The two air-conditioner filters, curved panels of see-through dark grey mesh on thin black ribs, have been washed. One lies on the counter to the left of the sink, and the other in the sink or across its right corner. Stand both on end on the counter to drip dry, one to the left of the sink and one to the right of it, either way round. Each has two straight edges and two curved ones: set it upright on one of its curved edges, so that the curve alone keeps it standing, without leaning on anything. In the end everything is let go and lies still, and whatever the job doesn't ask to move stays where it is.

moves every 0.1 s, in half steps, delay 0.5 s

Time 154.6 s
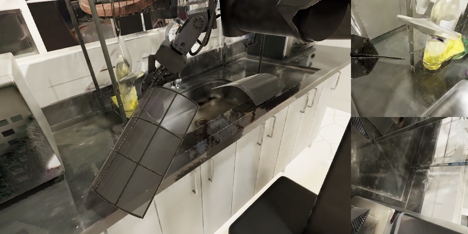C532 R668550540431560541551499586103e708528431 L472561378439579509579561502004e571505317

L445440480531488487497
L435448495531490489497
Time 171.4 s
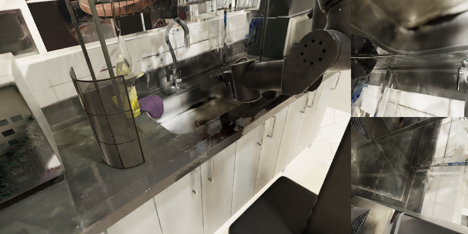C532 R668550540431560541551499586103e708528431 L555589476507537592488408538004e579533343

L582432540509530521497
L581430547512530522497
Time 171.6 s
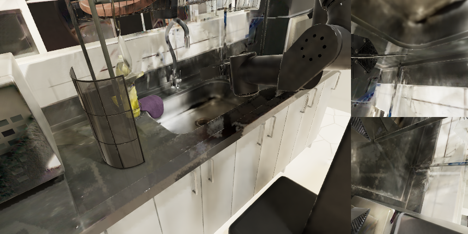C532 R668550540431560541551499586103e708528431 L559583475513538592496408538004e577532341

L585428549515528522497
L581428547516526523497
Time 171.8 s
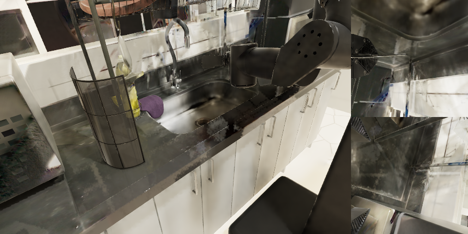C532 R668550540431560541551499586103e708528431 L566576476520538590508407537004e575531340

L585426543516526520497
L582424543518528522497
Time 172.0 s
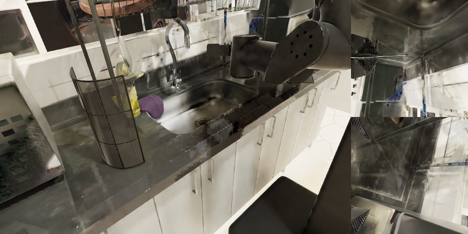C532 R668550540431560541551499586103e708528431 L575569480527538589520408533004e572532341

L580424537519528520497
L574422532521526522497
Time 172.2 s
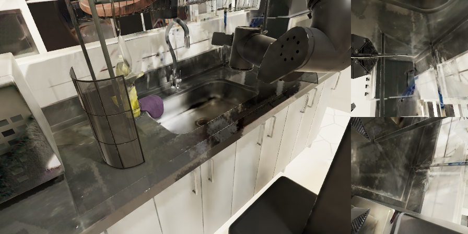C532 R668550540431560541551499586103e708528431 L583563485533536587530408527004e571535345

L569426523521526522497
L563426520521528522497
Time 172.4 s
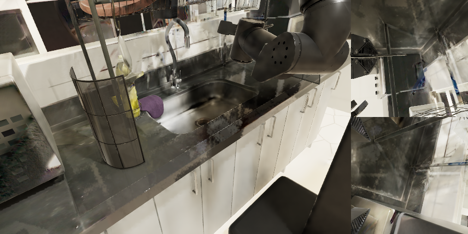C532 R668550540431560541551499586103e708528431 L595554489541534585541410517004e569538352

L555436517519526523497
L552436514522524523497
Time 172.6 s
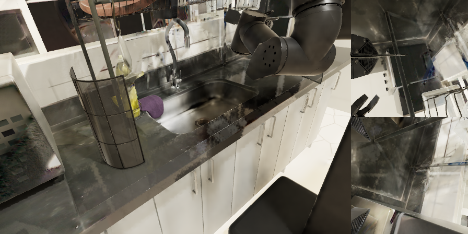C532 R668550540431560541551499586103e708528431 L601549492545533583547412509004e567540357

L548444510521524525497
L544450508521526525497e450494578
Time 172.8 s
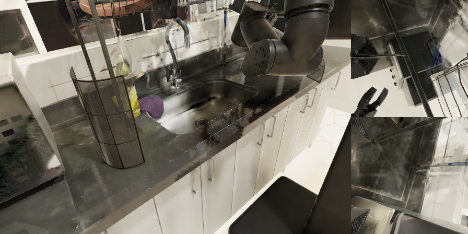C532 R668550540431560541551499586103e708528431 L609542494551531581554416498004e565542363

L539458510521526525497e446486576
L535470508519524526497
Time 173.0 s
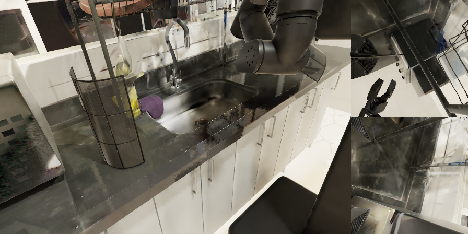C532 R668550540431560541551499586103e708528431 L615536495556530577560421488004e562543370

L534480509519524526497
L534484512518524527497
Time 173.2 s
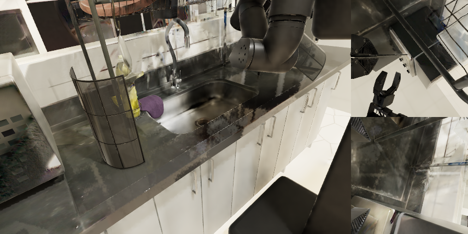C532 R668550540431560541551499586103e708528431 L621530496561530573566429474004e558543379

L531494512516524529497
L531498512515524527497e456462575
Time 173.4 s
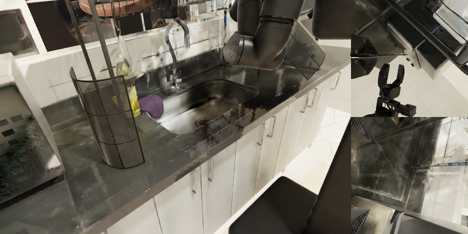C532 R668550540431560541551499586103e708528431 L626526496565531569569437463004e553542387

L531510512513524529497e456456572
L527520513515524530497
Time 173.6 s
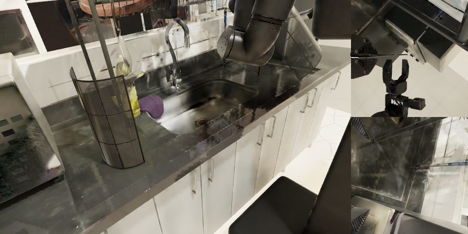C532 R668550540431560541551499586103e708528431 L628525496568532566570444455004e551540392

L525526512512524530497
L528530509509524530497
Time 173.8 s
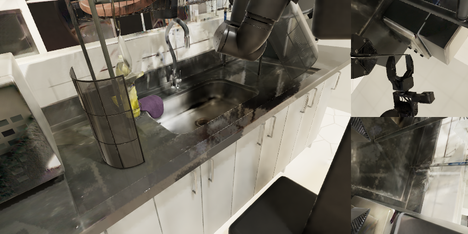C532 R668550540431560541551499586103e708528431 L632524497570535562570454446004e548538400

L527534511511522529497
L525540509512524530497e474442560
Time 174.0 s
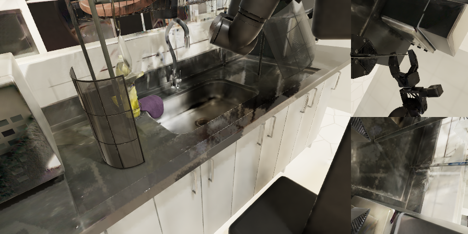C532 R668550540431560541551499586103e708528431 L636526498572540556569466436004e543533409

L521552502509524530497e475442555
L511552503508520528497
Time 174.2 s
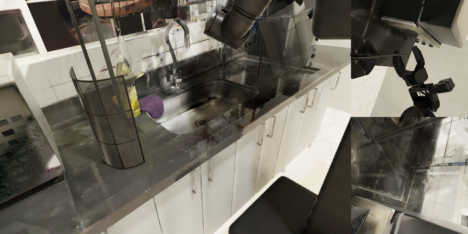C532 R668550540431560541551499586103e708528431 L638528498573545552567473430004e542530414

L508536500505512517497
L504528502504506510497
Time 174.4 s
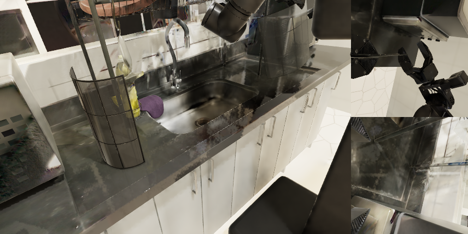C532 R668550540431560541551499586103e708528431 L641532499572550548563482424004e540526420

L501532501503502506497
L500530503
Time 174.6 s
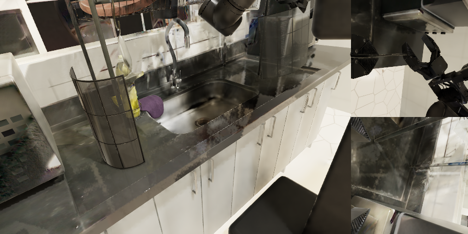C532 R668550540431560541551499586103e708528431 L644538499570557542556493417004e538520426

L497528500500502503497e490490501
L497522500e490486504
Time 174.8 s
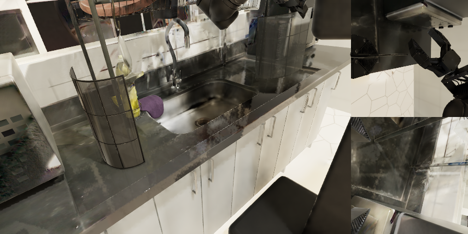C532 R668550540431560541551499586103e708528431 L645542499569560541553497415004e538518428

L494518503
L496516504
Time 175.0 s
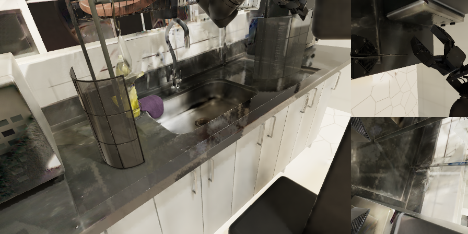C532 R668550540431560541551499586103e708528431 L646544499568561541552499415004e538518428

L496518504
L497518503
